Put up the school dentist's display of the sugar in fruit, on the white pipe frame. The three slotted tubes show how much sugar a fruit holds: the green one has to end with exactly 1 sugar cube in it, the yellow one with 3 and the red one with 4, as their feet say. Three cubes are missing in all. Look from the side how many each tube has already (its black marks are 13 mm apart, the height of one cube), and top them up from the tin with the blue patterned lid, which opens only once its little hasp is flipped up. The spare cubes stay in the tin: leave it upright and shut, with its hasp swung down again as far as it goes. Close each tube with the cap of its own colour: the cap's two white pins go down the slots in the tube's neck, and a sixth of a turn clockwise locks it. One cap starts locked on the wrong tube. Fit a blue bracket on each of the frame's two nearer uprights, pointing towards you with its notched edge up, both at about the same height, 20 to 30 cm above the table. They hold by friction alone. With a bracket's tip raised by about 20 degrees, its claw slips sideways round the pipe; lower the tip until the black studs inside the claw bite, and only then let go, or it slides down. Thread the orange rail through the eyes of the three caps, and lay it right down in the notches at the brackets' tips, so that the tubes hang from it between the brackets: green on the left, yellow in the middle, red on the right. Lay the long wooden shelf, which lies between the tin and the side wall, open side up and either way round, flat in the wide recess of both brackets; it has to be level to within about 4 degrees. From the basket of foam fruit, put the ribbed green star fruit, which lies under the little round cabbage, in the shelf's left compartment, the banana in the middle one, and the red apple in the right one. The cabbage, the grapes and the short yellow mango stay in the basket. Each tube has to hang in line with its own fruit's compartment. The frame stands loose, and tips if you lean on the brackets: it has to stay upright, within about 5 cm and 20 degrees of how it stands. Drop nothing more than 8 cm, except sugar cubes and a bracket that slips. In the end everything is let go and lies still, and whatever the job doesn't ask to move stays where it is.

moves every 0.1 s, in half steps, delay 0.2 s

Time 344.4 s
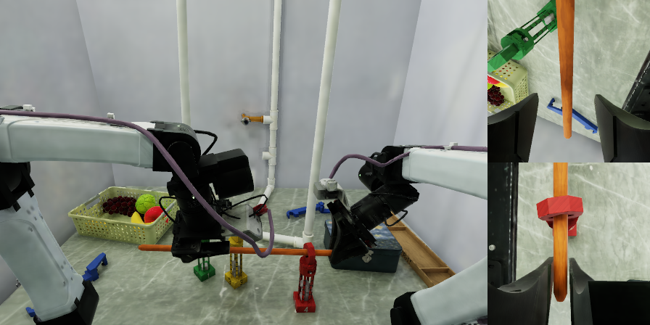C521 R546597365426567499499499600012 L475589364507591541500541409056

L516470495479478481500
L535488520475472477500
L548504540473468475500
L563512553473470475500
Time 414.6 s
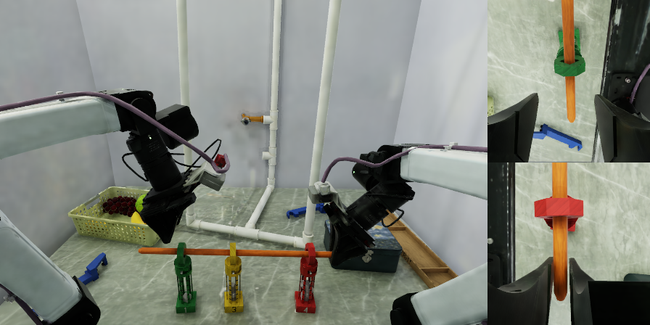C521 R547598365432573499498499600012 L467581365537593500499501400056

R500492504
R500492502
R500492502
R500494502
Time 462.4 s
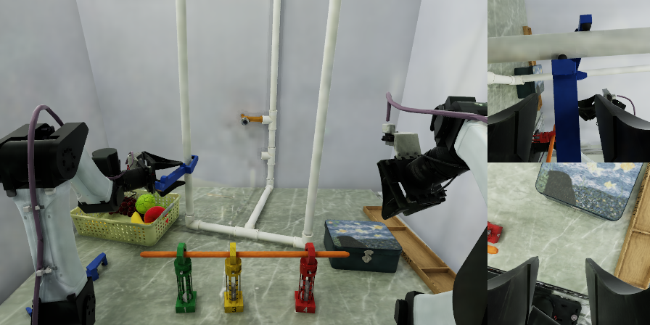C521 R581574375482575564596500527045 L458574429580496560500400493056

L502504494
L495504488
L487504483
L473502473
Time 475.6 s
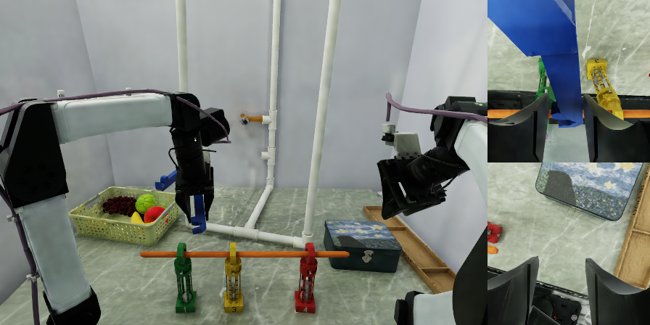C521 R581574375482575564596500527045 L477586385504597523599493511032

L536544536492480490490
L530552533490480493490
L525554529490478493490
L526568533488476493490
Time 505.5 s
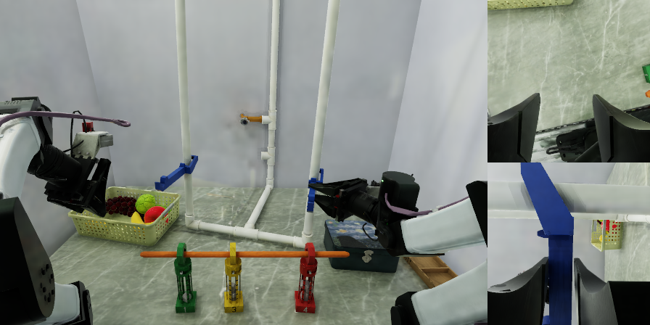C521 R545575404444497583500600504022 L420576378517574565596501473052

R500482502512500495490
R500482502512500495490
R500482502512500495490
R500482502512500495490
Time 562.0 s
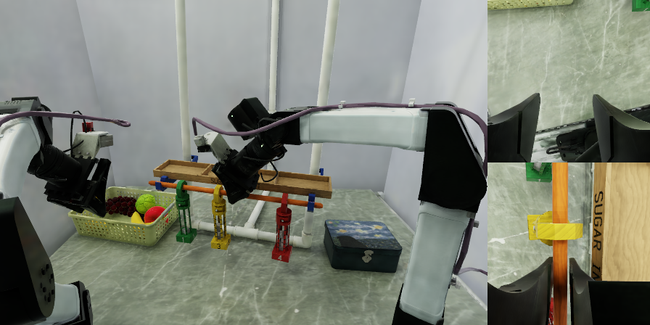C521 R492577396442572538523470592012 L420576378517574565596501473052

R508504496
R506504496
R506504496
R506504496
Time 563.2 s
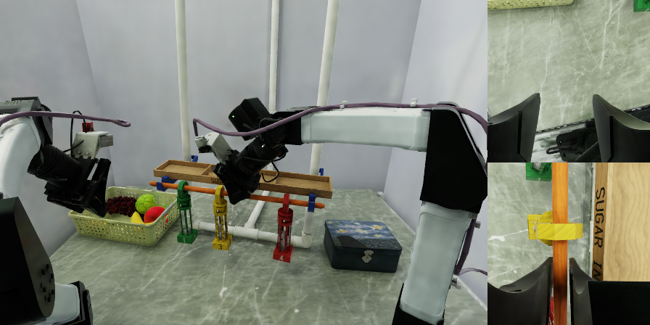C521 R493577396443572538523469592012 L420576378517574565596501473052

R502504498
R500504498
hold
hold
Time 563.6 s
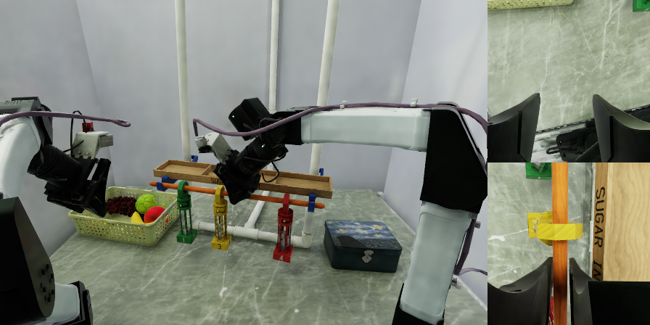C521 R493577396443572539523469592012 L420576378517574565596501473052

hold
hold
hold
hold
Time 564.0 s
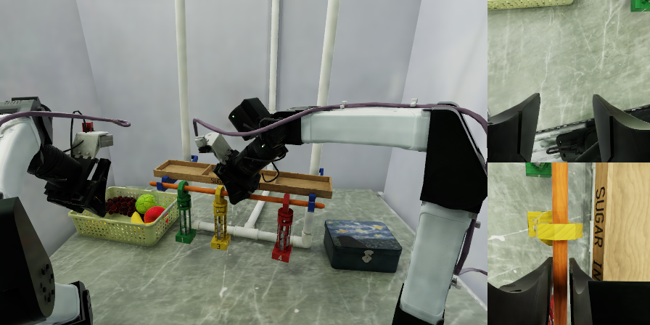C521 R493577396443572539523469592012 L420576378517574565596501473052

hold
hold
hold
hold
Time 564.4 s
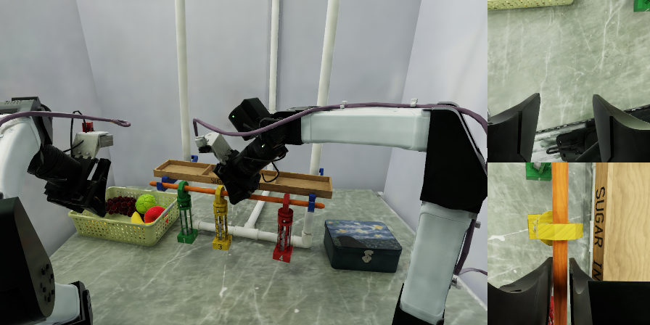C521 R493577396443572539523469592012 L420576378517574565596501473052

hold
hold
hold
hold
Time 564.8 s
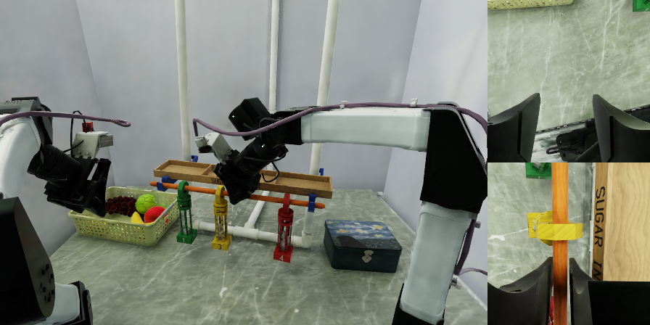C521 R493577396443573538523469592012 L420576378517574565596501473052

hold
hold
hold
hold
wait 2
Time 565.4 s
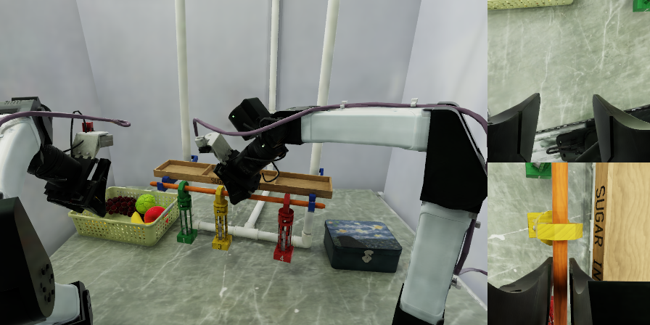C521 R493577395443573538523469592012 L420576378517574565596501473052

hold
hold
hold
hold
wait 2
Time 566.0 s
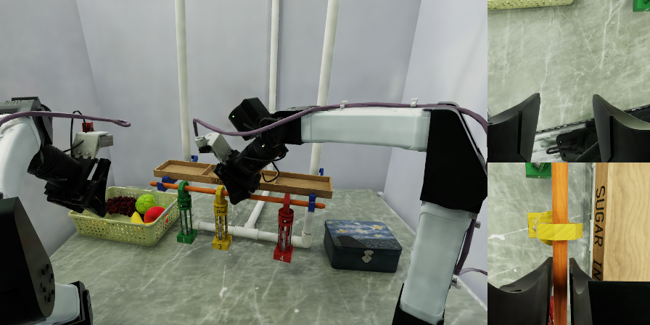C521 R493577395443573538523470592012 L420576378517574565596501473052

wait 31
R500500500502500500514 L491496516502492502530
R500500500502500500514 L479492531506486502530
R500500500500500500513 L465488558508476504522
R498492502 L454486580510472504500
R498484502504500506500 L450484593512468503500
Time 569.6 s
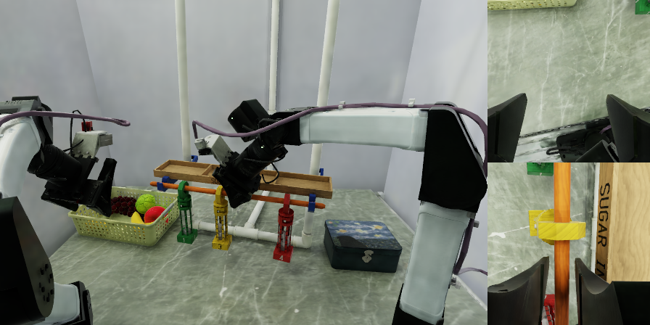C521 R494580395445575537523471593025 L418575380514574566597501477082

R496480502506500506500 L447480599514466503500
R496480502506500506500 L445472601514466503500
R496480502504500506500 L445466603516466503500
R498480504504502506500 L454462586516472505500
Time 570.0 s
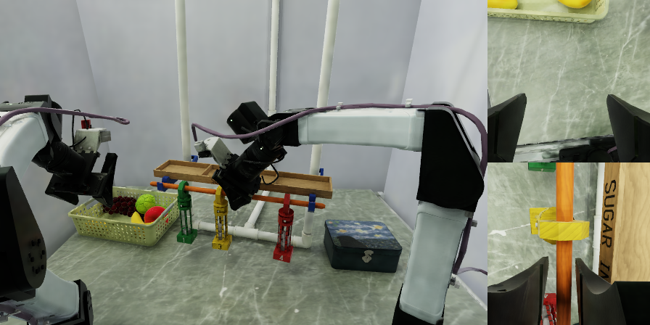C521 R494580395445575537523471593025 L413577392507574567599500489082

R498474500504502506500 L456462586516474505500
R496466498504500506500 L456460586516474505500
R496460496504500506500 L451454599516472505500
R496458496504502506500 L458462582514476505500
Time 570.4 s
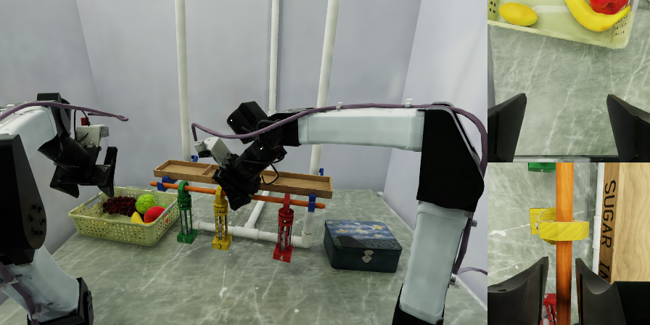C521 R494580395445575537523471593025 L407576403500574567600500500082

R496448492504502506500 L458466582514474505500
R497444488 L458466582516472505500
R497440484 L453462596516470505500
R499448486 L458466582516474505500
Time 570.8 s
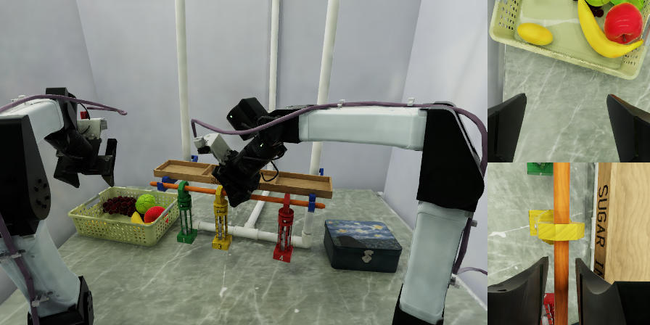C521 R493576395445574538523470593025 L402575415493573568600501510082

R505438478500506504500 L458478580514472505500
R513428471498512502500 L460486578516470505500
R538428462496524506500 L467490568514476503500
R562438459494532508500 L476494551512482503500
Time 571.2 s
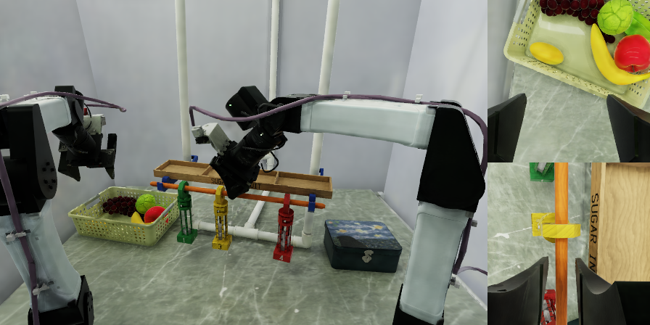C521 R493570393444573539524470592025 L397576425485572568598501520082

R578462460492536506500 L483486531510488504500
R590476462490536506500 L489476523512492505500
R592492463488534505500 L491476518510494506500
R598504465488534503500 L493478518510494506500
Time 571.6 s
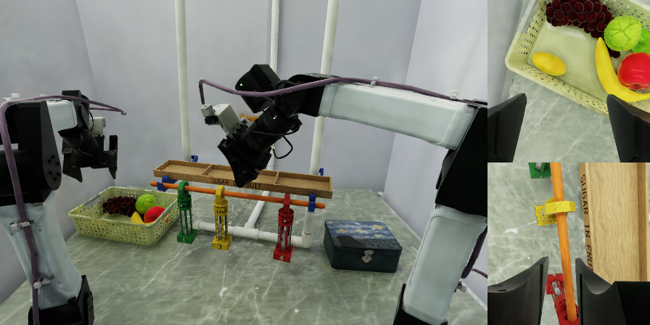C521 R501560388445570546538472588025 L395578429482572567597500525082

R577504474490528502500 L493478516508494504500
R581504482490530502500 L493478516508494504500
R585506484490532504500 L493480514508496504500
R597512481488534503500 L494484510506496504500
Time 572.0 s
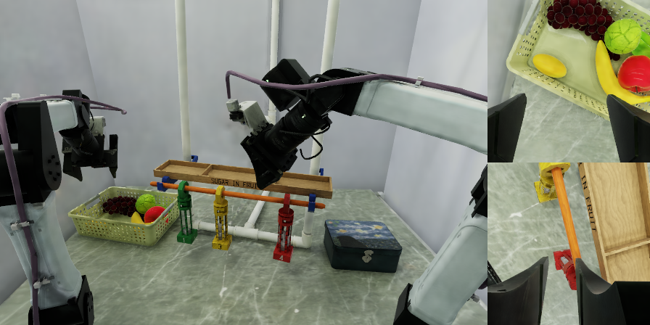C521 R512559382448570549549477584025 L395578430481571568596501526082

R581510484490528502500 L496490506
R581508486490526502500 L498496502
R583514486488528503500
R595522485484530503500
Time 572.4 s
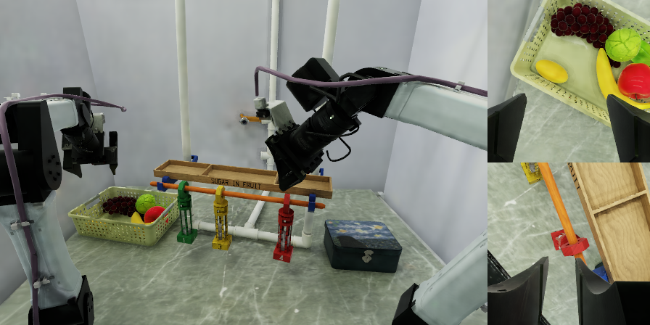C521 R524559380452570553560482578025 L394576432479569570596501528082

R575518482486522503500
R573518480486522505500
R573522480484522507500
R585530482482526507500
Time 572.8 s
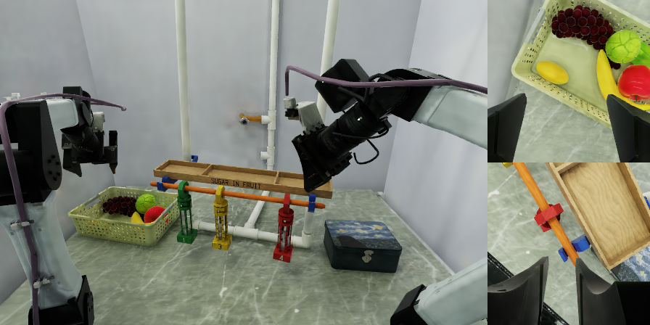C521 R538560379459571558571485569025 L394575432479568570596501528082

R567524483484520505500
R561524481486516505500
R563530483486516505500
R579536486484522505500
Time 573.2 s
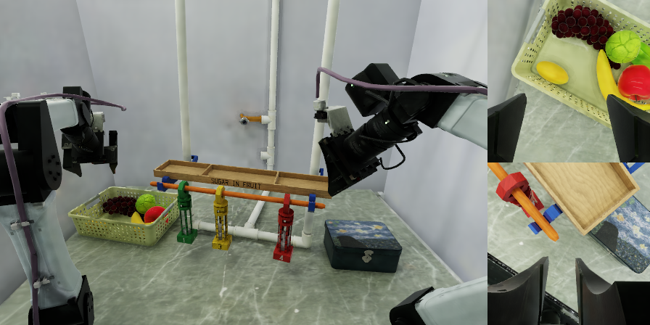C521 R550562378465572561582491557025 L394575432479568570596501528082

R561530485486514503500
R553528483490510504500
R551532485490508504500
R561536487490514506500
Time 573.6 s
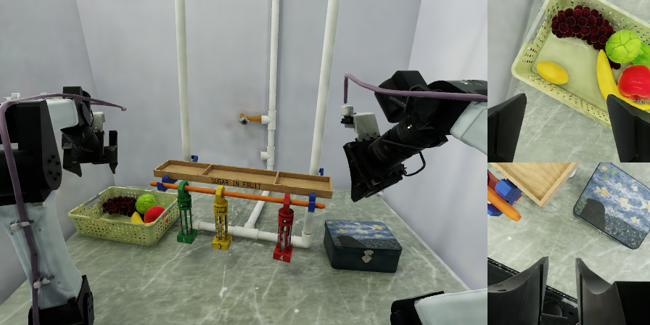C521 R563565377473573562590495544025 L394575432479568570596501528082

R552530489492510504500
R534526490494502504500
R522524491496498504500
R520520491496498506500
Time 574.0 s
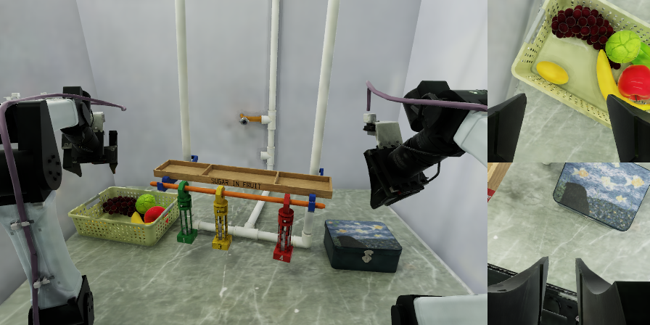C521 R574570376481575564595497531025 L394575432479568570596501528082

R518518493498498506500
R512514495498496506500
R506514496498496504500
R500512496498494504500
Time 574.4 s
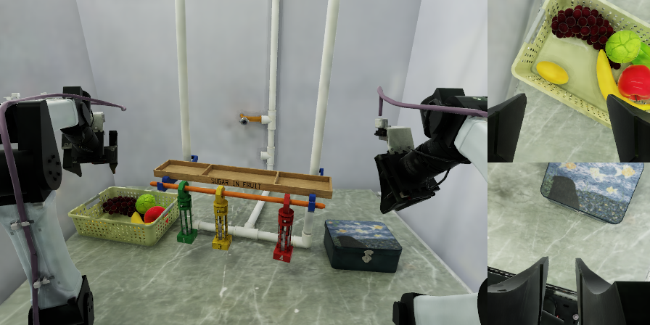C521 R579572375483575564596498527025 L394575432479568570596501528082

R502510496498496504500
R504510496498498506500
R506510498
R500510498498496506500
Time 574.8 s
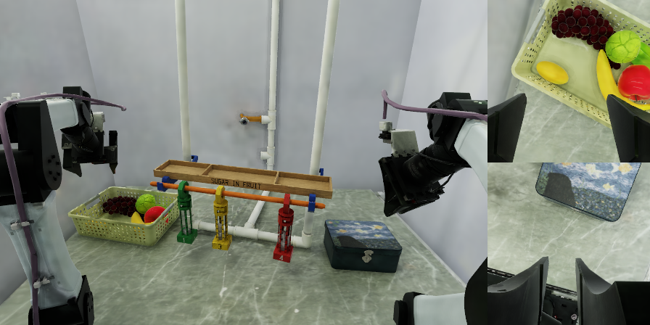C521 R581573375484574565597498526025 L394575432479568570596501528082

R494508498498494504500
R490506498498492504500
R490506498498494504500
R490506498498494504500
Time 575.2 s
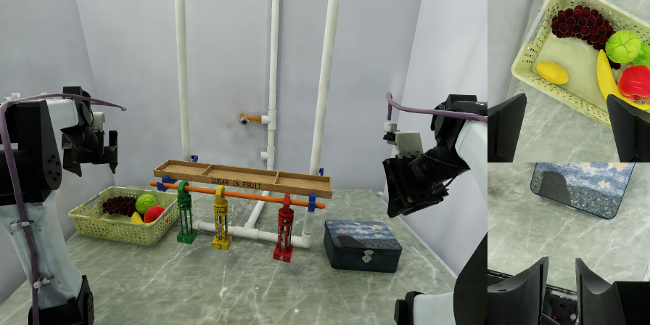C521 R582574375485574565597498525025 L394575432479568570596501528082

R490504498498494506500
R492504498498494504500
R494502498
R496502496
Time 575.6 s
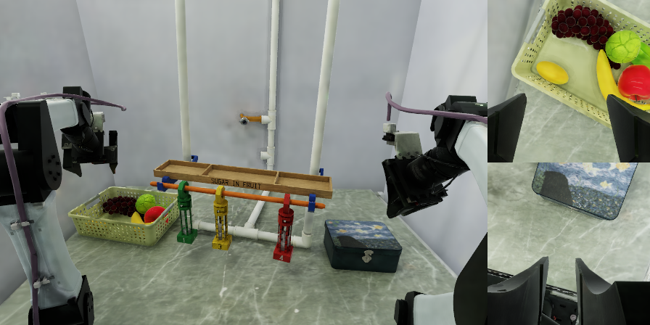C521 R582574375483574565597499526025 L394575432479568570596501528082

R498502496
hold
hold
hold
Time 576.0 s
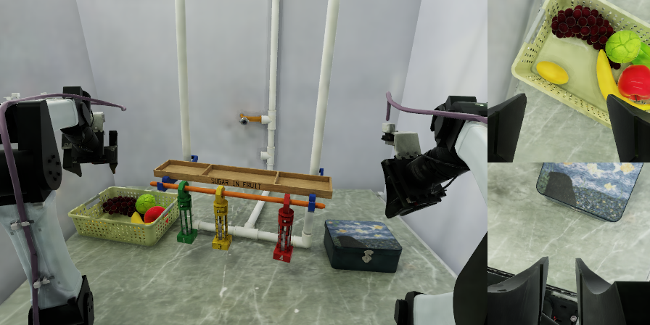C521 R581574375481574565596500528025 L394575432479568570596501528082

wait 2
L506508506498502496500
L512516509498502494500
L527536525493504488500
L542552536491506482500
L548552540491508482500
